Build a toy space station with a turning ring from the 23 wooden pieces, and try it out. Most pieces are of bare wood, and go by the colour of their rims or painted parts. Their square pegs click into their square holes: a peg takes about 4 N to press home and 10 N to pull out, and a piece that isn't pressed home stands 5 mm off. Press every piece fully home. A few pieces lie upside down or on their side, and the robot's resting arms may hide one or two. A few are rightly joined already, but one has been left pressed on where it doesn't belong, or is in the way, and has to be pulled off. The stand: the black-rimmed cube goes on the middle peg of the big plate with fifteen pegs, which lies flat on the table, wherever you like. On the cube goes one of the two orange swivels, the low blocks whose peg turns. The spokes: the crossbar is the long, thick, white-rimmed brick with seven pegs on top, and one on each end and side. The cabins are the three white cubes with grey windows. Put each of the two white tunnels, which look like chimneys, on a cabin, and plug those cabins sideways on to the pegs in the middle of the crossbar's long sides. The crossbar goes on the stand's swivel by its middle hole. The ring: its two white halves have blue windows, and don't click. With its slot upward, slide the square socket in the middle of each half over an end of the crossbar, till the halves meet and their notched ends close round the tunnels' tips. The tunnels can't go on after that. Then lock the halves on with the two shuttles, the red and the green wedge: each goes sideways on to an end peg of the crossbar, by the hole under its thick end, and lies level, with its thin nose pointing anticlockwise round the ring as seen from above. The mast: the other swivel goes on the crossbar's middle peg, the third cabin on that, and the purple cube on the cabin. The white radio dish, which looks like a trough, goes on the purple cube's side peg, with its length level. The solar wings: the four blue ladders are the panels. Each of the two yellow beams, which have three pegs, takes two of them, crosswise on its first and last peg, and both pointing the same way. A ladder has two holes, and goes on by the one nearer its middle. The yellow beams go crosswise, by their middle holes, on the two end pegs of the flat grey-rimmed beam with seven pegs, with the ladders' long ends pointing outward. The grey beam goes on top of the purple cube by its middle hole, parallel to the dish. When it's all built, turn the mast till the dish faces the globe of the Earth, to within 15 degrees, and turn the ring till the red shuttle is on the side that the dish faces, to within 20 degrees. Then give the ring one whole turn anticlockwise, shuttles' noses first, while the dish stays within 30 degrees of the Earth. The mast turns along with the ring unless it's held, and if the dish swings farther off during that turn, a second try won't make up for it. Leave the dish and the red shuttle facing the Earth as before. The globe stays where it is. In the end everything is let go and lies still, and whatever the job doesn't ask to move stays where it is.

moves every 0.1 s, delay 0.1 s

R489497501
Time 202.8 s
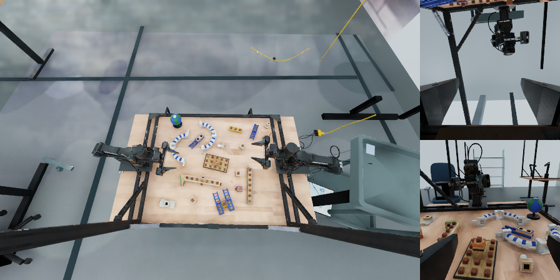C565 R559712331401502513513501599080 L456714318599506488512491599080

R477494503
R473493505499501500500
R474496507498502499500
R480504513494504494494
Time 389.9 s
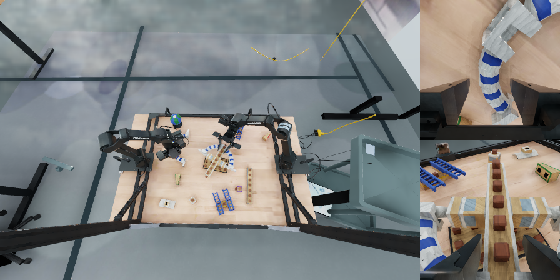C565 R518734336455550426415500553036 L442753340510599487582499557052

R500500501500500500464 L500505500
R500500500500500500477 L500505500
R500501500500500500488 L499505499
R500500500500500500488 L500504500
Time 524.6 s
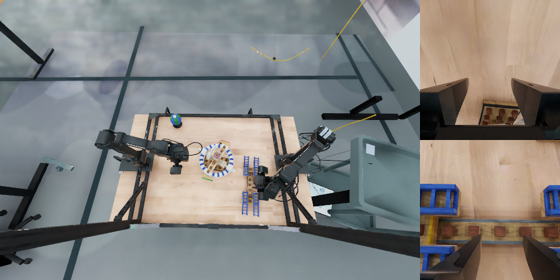C565 R565746290451587506513501599036 L458744324526597500504499600055

hold
R498508501
R496515501
R497514501
R497511500
R498510500
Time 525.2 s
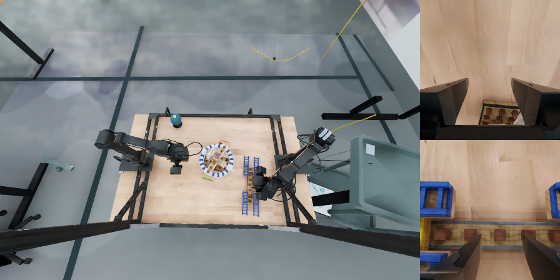C565 R564750290450587506513501599036 L458744324526597500504499600055

R498509500
R498507500
R499505501
R499505500
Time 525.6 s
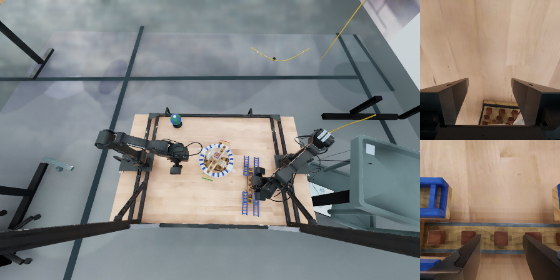C565 R563753290450587506513501599036 L458744324526597500504499600055

R499505500
R499505500
R499504500
R500504501
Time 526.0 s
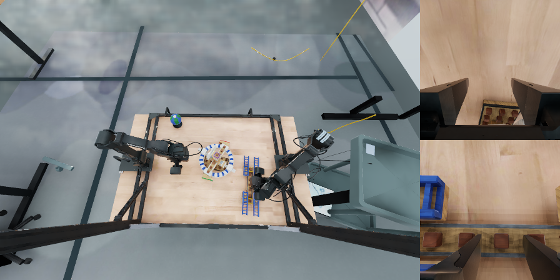C565 R562755290450587506513501599036 L458744324526597500504499600055

R500502500
hold
R500501500500501500464
R500501500500501500464
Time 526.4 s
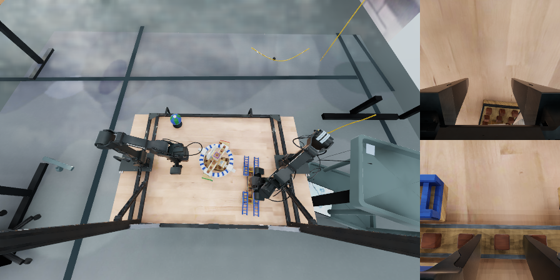C565 R562756290450587505513501599030 L458744324526597500504499600055

R500500500501500500477
R500499500500500500488
R500500500500500500488
R500500500500500500488
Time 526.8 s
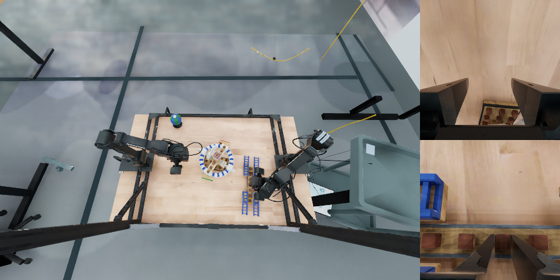C565 R562756291451587506513501599013 L458744324526597500504499600055

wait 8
R500488500
R499477500
R492466498500501500490
R486463496500503500490
R476457497500505500490
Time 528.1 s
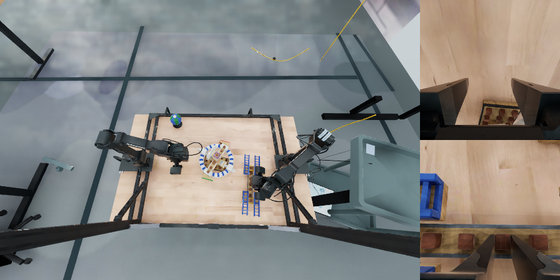C565 R560746290451587507514500599013 L458744324526597500504499600055

R469455498500506500490
R465454504500507501490
R465455507500507500490
R465457513500508500490
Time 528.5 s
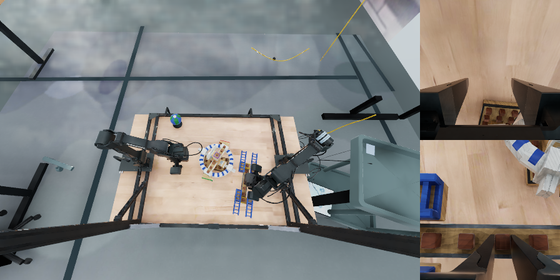C565 R548729290452587511523500597013 L458744324526597500504499600055

R464458516499509500490
R465462522500509500490
R465464527500510501490
R470472527500509501490
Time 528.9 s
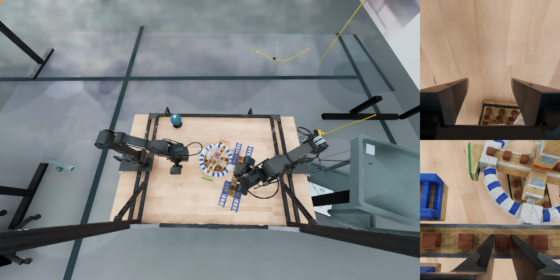C565 R534713298454587517535500594013 L458744324526597500504499600055

R475480526500507500490
R478484524500506500490
R486490514500504500490
R486493516500505500490
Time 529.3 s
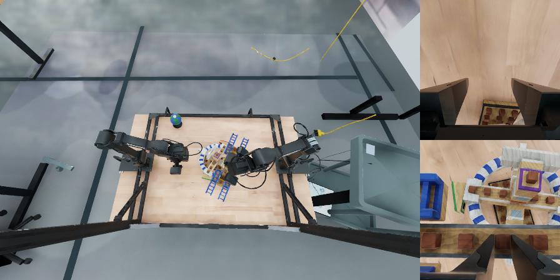C565 R524705308455587522544500590013 L458744324526597500504499600055

R482494523500506500490
R480493528500507501490
R487494517500504501490
R490501513500503500490
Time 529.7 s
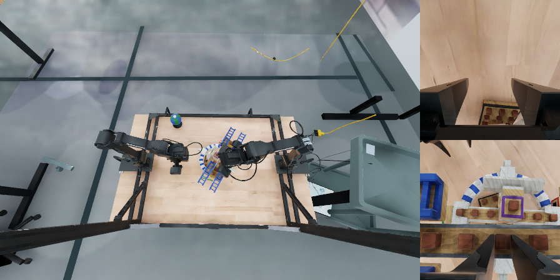C565 R517703317457587525551501586013 L458744324526597500504499600055

R490503513
R490504514500503500490
R492502511
R494502508
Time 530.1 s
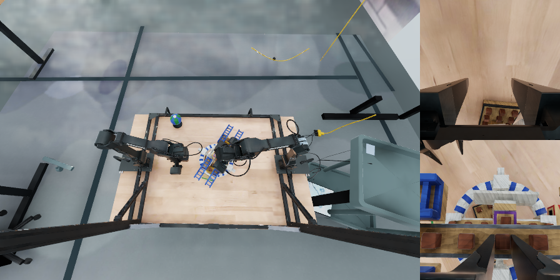C565 R514704322458587527554500584013 L458744324526597500504499600055

R495502506500501500490
R495501505
R496501505500502501490
R497501504
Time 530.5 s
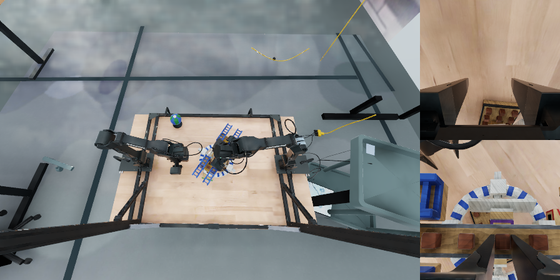C565 R512705324458587527555500583013 L458744324526597500504499600055

R497501505
R497500504
R498501503500501500490
R498501501
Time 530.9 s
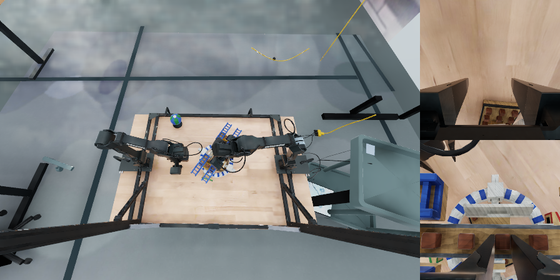C565 R511706326459587528557500582013 L458744324526597500504499600055

R499500500
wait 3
R500501501
R500504501499499500490
R500505500499498501490
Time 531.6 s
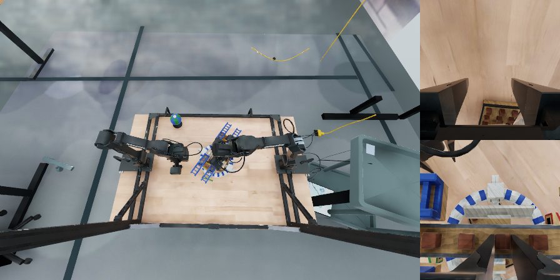C565 R511706326459587528557500582013 L457744324526597500504499600055

R500505500
R500505499
R501503500
R501504500
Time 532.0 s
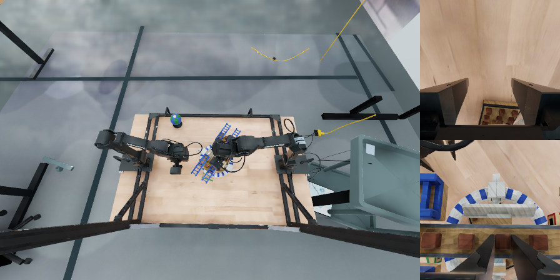C565 R511708327458587527556501583013 L457744324526597500504499600055

R500505500
R500504500
R500503500
R500505500
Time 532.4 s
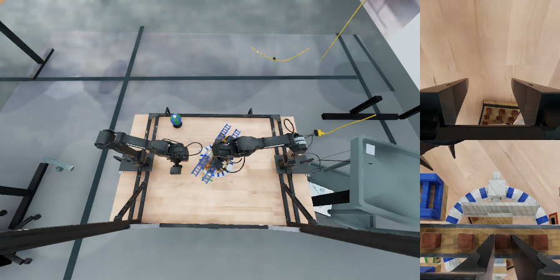C565 R511709327458586527556501583013 L457744324526597500504499600055

R500505500
R501504500500499499490
R501506499
R501505499
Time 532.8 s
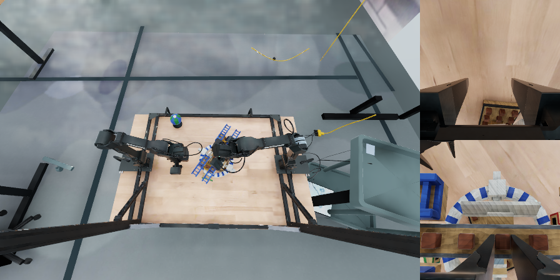C565 R511710327457586527555502583013 L457744324526597500504499600055

R501506500500500498490
R501507500
R501507500
R501506500
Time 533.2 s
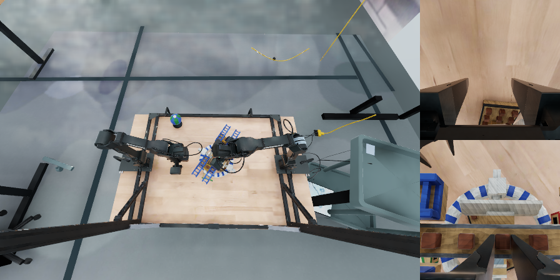C565 R511712326458587527555501583013 L457744324526597500504499600055

R500500500500500500490
hold
hold
hold
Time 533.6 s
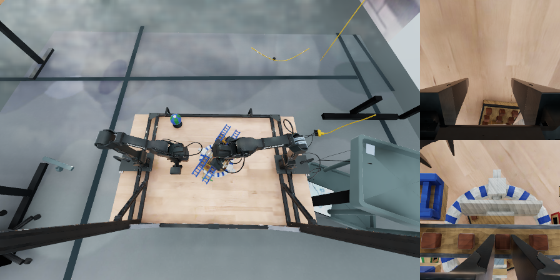C565 R511712327458586527555501583013 L457744324526597500504499600055

R500502500
L496485500
R500500500 L492471499
L493473500
R500499500500505500490 L491476501
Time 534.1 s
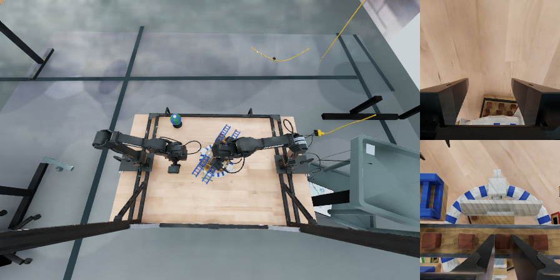C565 R511712327458586527555501583013 L456738324525597500504499600055

R500500500500510500490 L490475501
R500500500500511500490 L490475500
R500499500500506500490 L494486500
R500500500500505500490 L494489500
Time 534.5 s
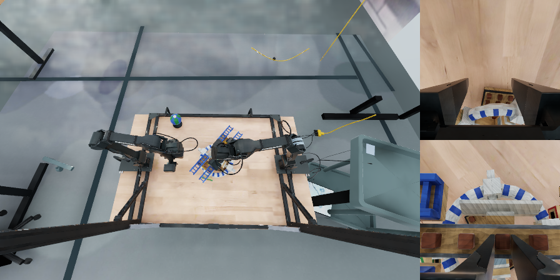C565 R511712327461587531564501577013 L452729324526597500504499600055

R500500500500505500490 L493490500
R500500500500505500490 L493489501
R500500500500504500490 L494490501
R500500500500504500490 L495492500
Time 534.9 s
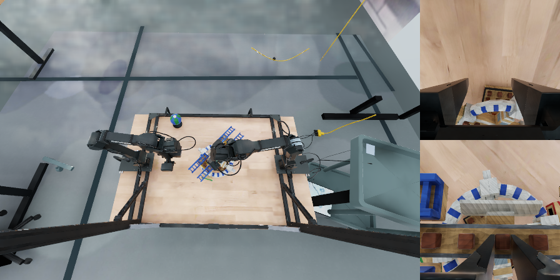C565 R511712327463587534569501573013 L450725324526597500504499600055

R500499500500503501490 L496494500
R500500500500502500490 L497495500
L497495500
R500500499500502500490 L498495500
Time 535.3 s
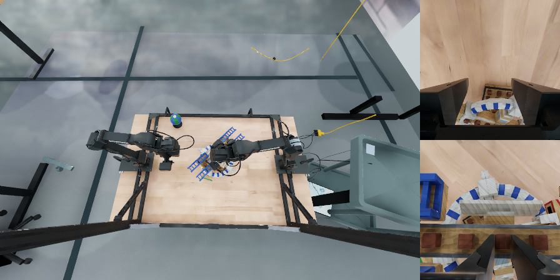C565 R511712327464586535571501570013 L448722324526597500504499600055

L497496500
R500500499500502500490 L498496501
L498498501
hold
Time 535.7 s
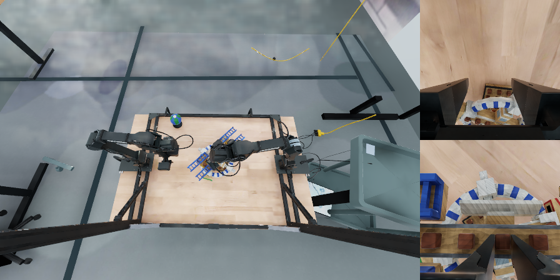C565 R511712327465586536573501569013 L448721324526597500504499600055

hold
hold
L515499499493501499489
L530498499486502498489
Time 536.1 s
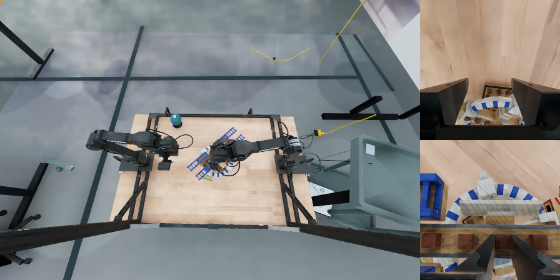C565 R511712327465586536573501568013 L448721324526597499504500600053

L526498499488502498493
L526500502489502496488
L531503507488501495488
L529503507489501495493
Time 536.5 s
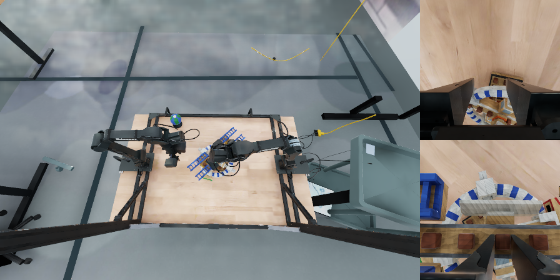C565 R511712327465586536573501568013 L459721325529594483506516598037

L527504509490502493488
L529506513489501492488
L527506514490501492493
L525506517492501491487
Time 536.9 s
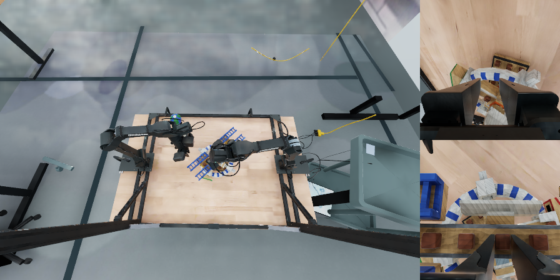C565 R511712327465586536573501568013 L471723329538587468510530595023

L525508521491501490488
L523508520492501491493
L520509522493501490489
L519510525493501488490
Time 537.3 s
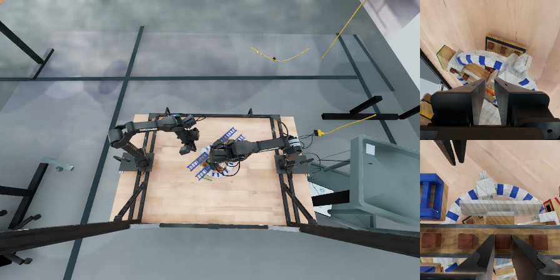C565 R511712327465586536573501568013 L480726337548577458515540591007

L515509524494500489500
L512511525495500489500
L511513528494500487500
L508512525495500489500
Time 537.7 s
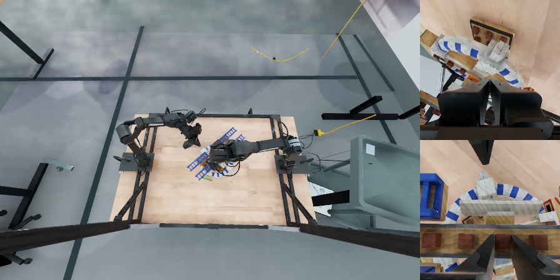C565 R511712327465586536573501568013 L486731347559565452521544587000

L510519511497498489500
L514527502497496487500
L513528499497496488500
L499516487498492494500
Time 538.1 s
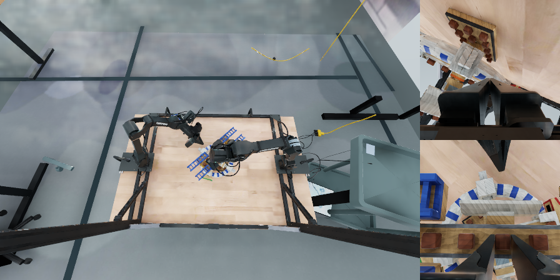C565 R511712327465586536573501568013 L491740352571551452526545586000

L489507475500488498500
L488504477499489500500
L488501478500489500500
L485501474500487500500
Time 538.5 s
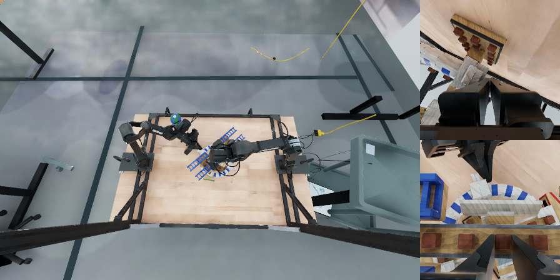C565 R511712327465586536573501568013 L488743344579548462515545588000

L488501478500490500500
L491501478499489500500
L492500472500487500500
L494501476499490500500
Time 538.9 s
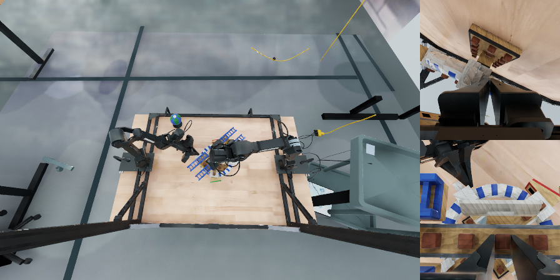C565 R511712327465586536573501568013 L483743334584548475502544590000

L497500477499490500500
L499499474500488500500
L499500477499489500500
L501500483499491500500
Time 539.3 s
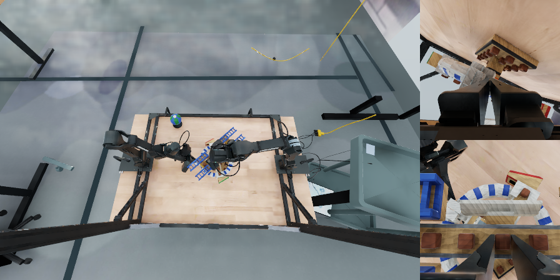C565 R511712327465586536573501568013 L482743323587549488488544589000

L502500484500493500500
L503499485500493500500
L502499489500495499500
L502500491500496500500
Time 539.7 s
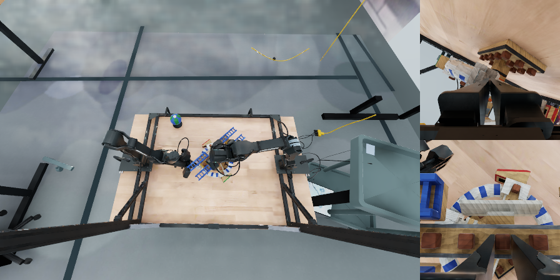C565 R511712327465586536573501568013 L483742317588548496480544587000

L502501493500496500500
L503500494500497500500
L502500495499497500500
L502500496
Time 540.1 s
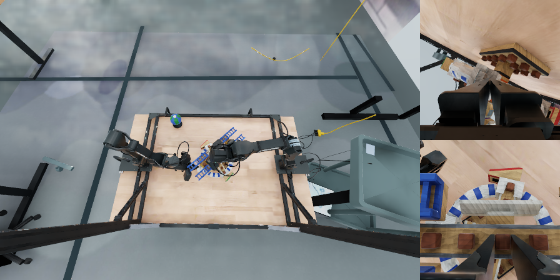C565 R511712327465586536573501568013 L484742314588548500476544587000

L502500496500498500500
L502500496
L502499497500498500500
hold
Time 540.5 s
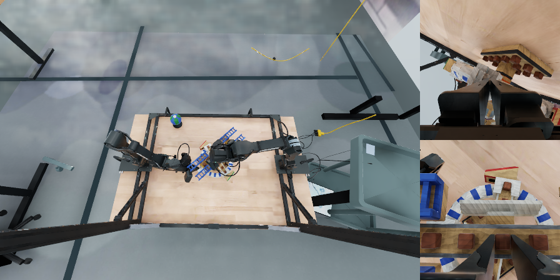C565 R511712327465586536573501568013 L484742312588548502474544586000

hold
hold
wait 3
L487497507500503500500
L475492514500506500500
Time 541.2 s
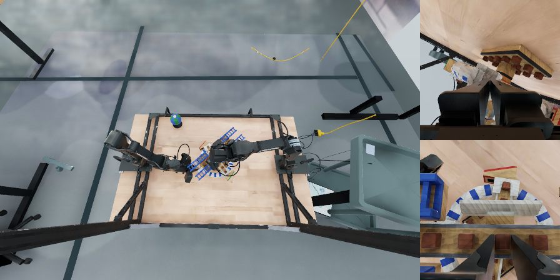C565 R511712327465586536573501568013 L484742313588548503473544586000

L470492516501507501500
L484496515501507500500
L497500514500506500500
L513505499500500500500
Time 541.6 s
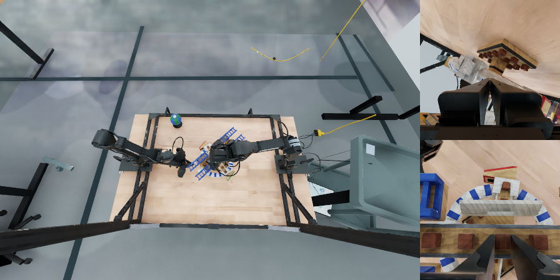C565 R511712327465586536573501568013 L476740319587548495480544588000

L524508485500494500500
L522506484500493499500
L516503483499491499500
L513502477500490500500
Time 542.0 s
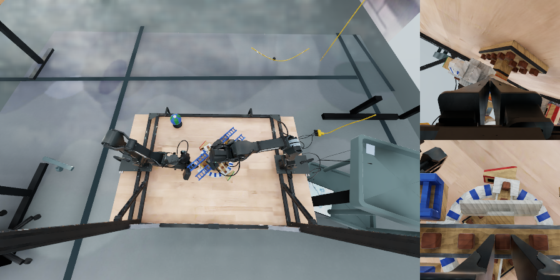C565 R511712327465586536573501568013 L483742314588548500476544587000

L506499480500492500500
L499497489500495500500
L485495504500502500500
L475492515500506500500
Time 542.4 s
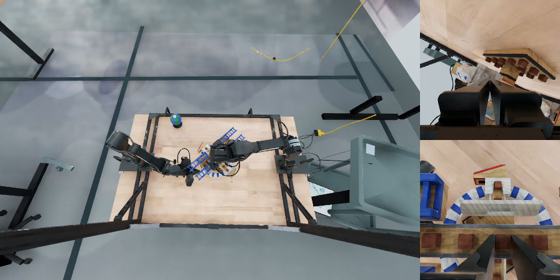C565 R511712327465586536573501568013 L485741308588547508469544584000

L475494516500507501500
L479497519501509501500
L481497527501511501500
L483499528501511501500
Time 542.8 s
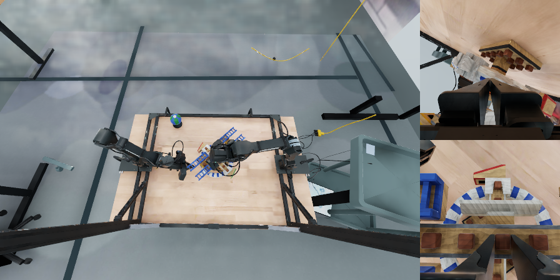C565 R511712327465586536573501568013 L476739316588548499477544587000

L490500528502512501500
L496500532502513500500
L498499533501513500500
L503498532500513500500
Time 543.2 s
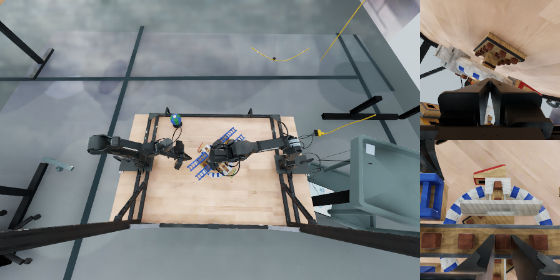C565 R511712327465586536573501568013 L472738329586549485491543590000

L507499533500513500500
L509499533500513499500
L513498532501513499500
L517498531500513500500
